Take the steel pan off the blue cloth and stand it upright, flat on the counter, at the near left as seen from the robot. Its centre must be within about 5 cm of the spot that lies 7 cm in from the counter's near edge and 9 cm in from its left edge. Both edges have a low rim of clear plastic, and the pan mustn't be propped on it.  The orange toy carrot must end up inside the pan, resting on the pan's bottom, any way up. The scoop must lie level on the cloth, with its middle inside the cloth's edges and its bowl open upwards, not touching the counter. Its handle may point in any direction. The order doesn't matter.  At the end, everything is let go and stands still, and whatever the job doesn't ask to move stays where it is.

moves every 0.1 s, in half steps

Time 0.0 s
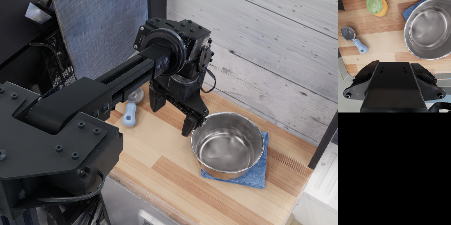C553 R507632342487599502426489567052

R484512516500488498500
R467524532501474494500
R455534543501464492495
R449536550503458490495
R447538550501462490494
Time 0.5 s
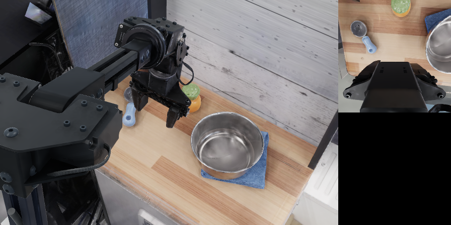C553 R499638349490600500414492551047

R449536548501468492500
R460530539501474492500
R467528530501476494500
R473524527501478494500
R477522525501480494500
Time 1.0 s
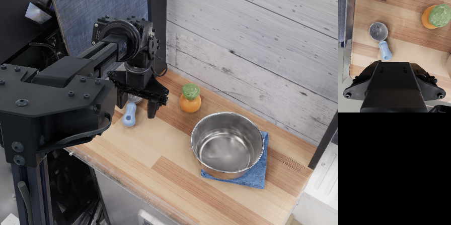C553 R491644357494600498406495535045

R480518520501482494500
R484514518503484494500
R487508513504488496500
R489510511502486496500
R491514511502482496500
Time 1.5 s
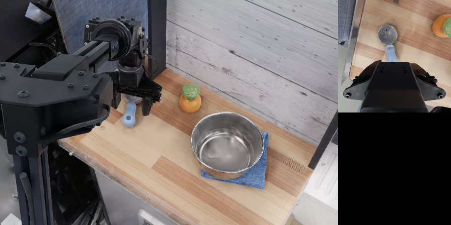C553 R489646359496600498403497525045

R491518511501482494500
R491516511503482494500
R493512509504484496500
R495506509502492496500
R497502506502496496500
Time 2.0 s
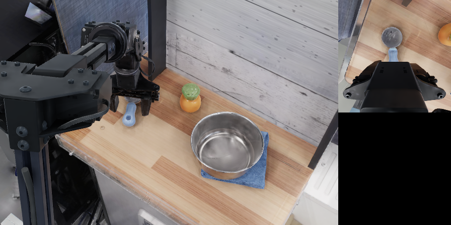C553 R488649360498600499401498516045

R496504504
R494502505
R496502504
R496500504
hold
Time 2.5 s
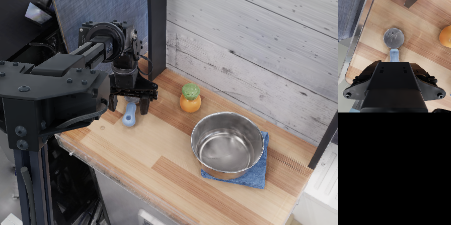C553 R488649361499600499401499515045

hold
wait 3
R502516500500494500500
R504532500500490500500
R502540498498492500500
R501540494
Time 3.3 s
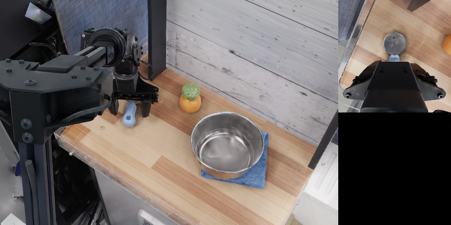C553 R488654362500600501401500510045

R501526492496500500463
R499510492498502500463
R499504492498500500477
R501504492498500500488
R501504492498500502488
R501504492498502500488
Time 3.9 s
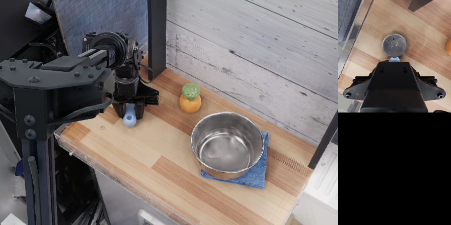C553 R488655362500600502400500510021

R499484492
R501466492
R503460492
R506458495
R506472497
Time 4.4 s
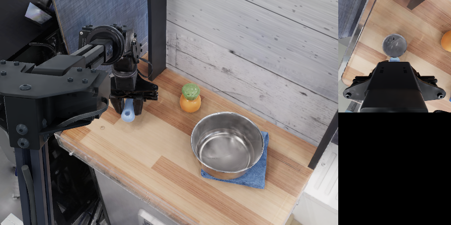C553 R488650361500600501400500510021

R504488498
R502494498
R502494500
R502494500
R502494498
R502496500
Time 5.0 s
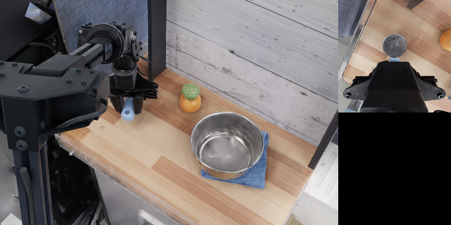C553 R488649361500600501400500510021

hold
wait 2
R513500474
R528500448
R537496435
R539496437502504502490
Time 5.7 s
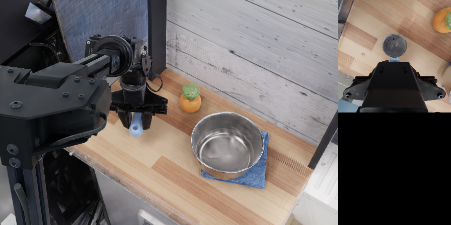C553 R493649350500600498400500509021

R537496439
R535498440504504500490
R537498439504506500490
R535498440
R534502442
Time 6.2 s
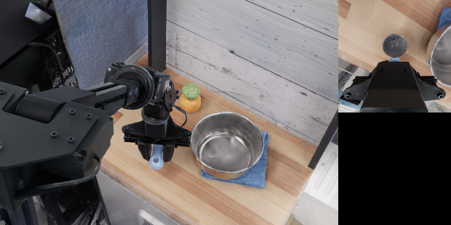C553 R501648335500600498401500510021

R530506448
R525508455
R517504474
R511512487504504500490
R507520493
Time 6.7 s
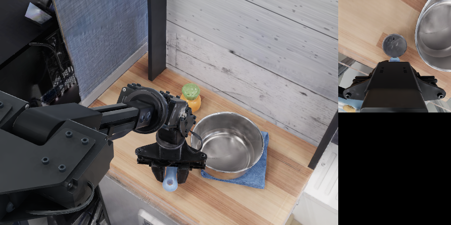C553 R506650327501600499401501511021

R505524489
R503522492
R502516496
R500516498
R498518500
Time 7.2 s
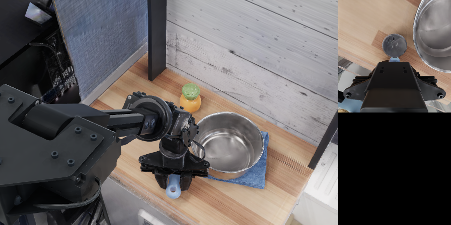C553 R507653326501600500401501511021

R498520500
R498520500
R498516500
R498510500500504500515
R498506500500504500515
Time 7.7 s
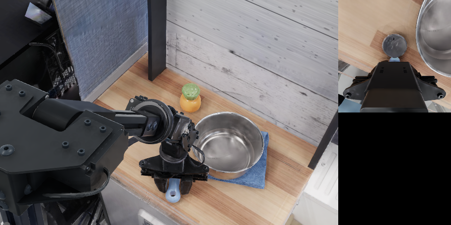C553 R507655326501600500401501511028

R498504500502502500512
R498504500
R498504500
R498504502
hold
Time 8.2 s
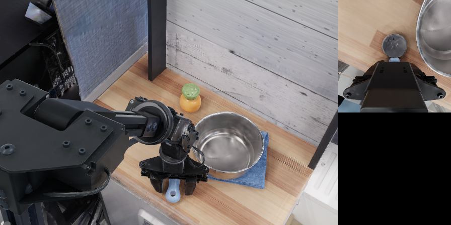C553 R507656326501600500401501511035

hold
hold
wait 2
R500472500
R500444500500502500500
R503428512500512500500
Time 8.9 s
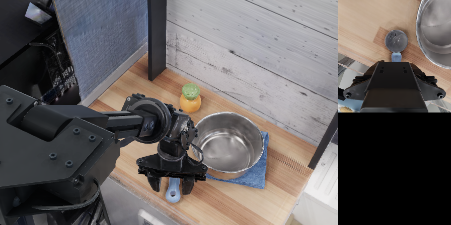C553 R506651325499600498401499515035

R509422529502522498500
R514438555504522498500
R516456567504520498500
R512472557502512498500
R508490557498510498507
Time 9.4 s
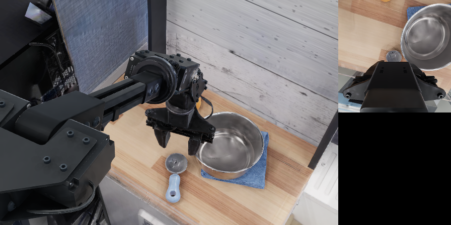C553 R509640337499600502406499534037

R512494567498514498507
R512498571498512498500
R512500569498510498500
R514502571498512498500
R514500569498512498500
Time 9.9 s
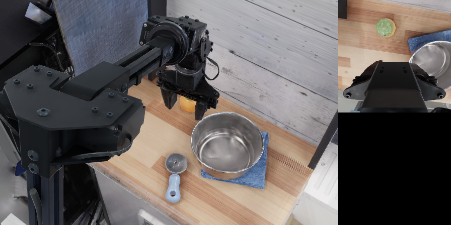C553 R512639354499600502412498547042

R513502559498508498506
R509504547498506498506
R508504539498506498500
R508500531
R505498528498502498500
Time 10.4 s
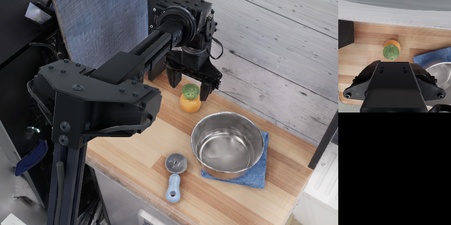C553 R514641364498600502415498552047

R504498516
R503502510498504496500
R503504510498506496500
R502504514500504498500
R504504514500506498500
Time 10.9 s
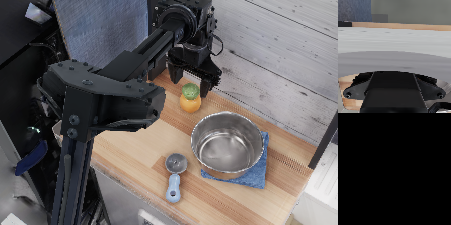C553 R515642367499600501417498556047

R504504514498506498500
R503500512
R503498506
R500496504
R500494502
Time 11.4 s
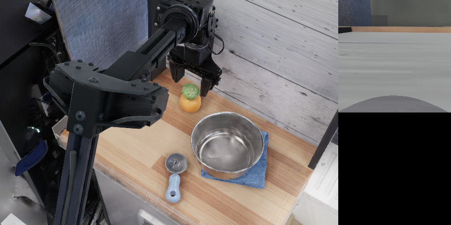C553 R515644369499600501419498558047

R500494502
R500494502
R500494502
R502496500
hold
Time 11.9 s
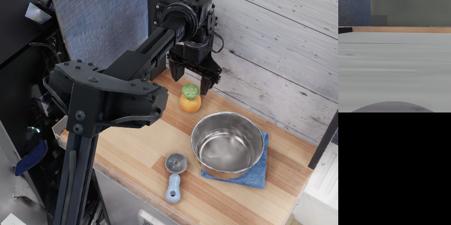C553 R515643369499600500419499558047

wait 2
R498514500
R496528500
R496538498
R498542496
R498528496500502500470
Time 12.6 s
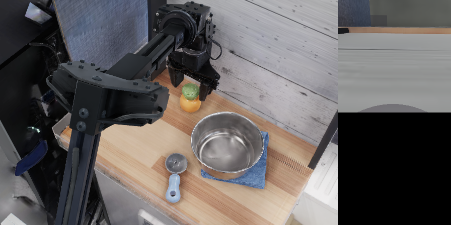C553 R515648369499600500419499558041

R500514498500502500470
R500506498500500500482
R500506498500500500486
R498506500500500500486
R500506498500500500486
R500486498
R500464496
R501456494
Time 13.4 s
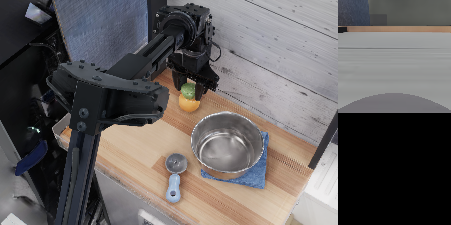C553 R515647369499600499419500559031

R503450494
R504468498
R506484499
R504490500
R504490500
R504490500
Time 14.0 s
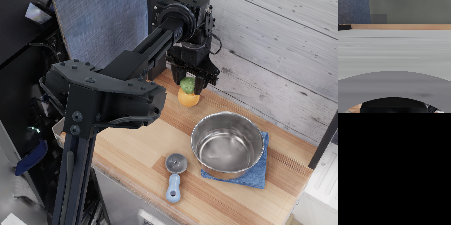C553 R514643368499600499419500559031

R504490500
R502492502
R502494502
hold
hold
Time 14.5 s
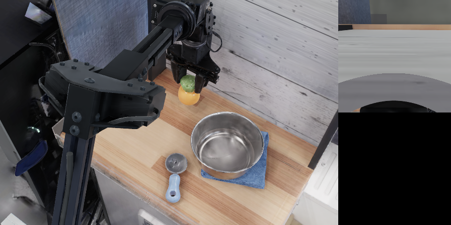C553 R514642368499600500419500558031

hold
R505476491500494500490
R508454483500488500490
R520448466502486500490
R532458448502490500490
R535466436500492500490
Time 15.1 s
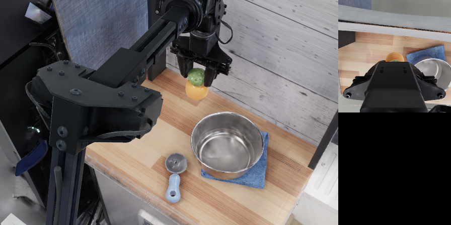C553 R518632362500600501413499550031

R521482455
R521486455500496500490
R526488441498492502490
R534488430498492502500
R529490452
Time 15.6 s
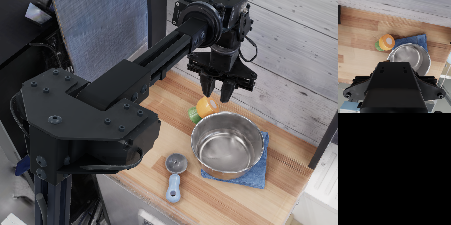C553 R524627349500600501410500544017

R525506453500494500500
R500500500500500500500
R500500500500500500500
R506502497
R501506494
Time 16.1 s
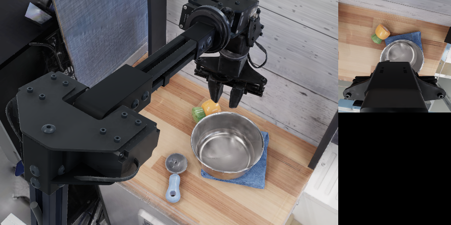C553 R526626347500600501409500542017

R500508496
R500508496
R479526492498496496525
R460542488495490491525
R467530492495492494514
